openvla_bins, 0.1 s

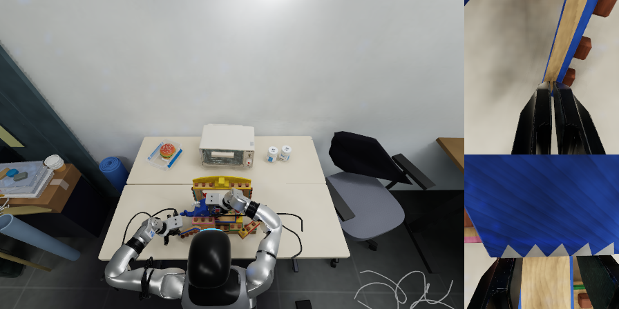R -70 257 968, -50 54 68, 1 -78 63, 39. L -243 354 969, 48 44 76, 27 75 -60, 2. Camera 1030, 1 -63 -78

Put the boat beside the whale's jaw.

132 127 126 128 128 128 124 128 128 128 128 128 128 7
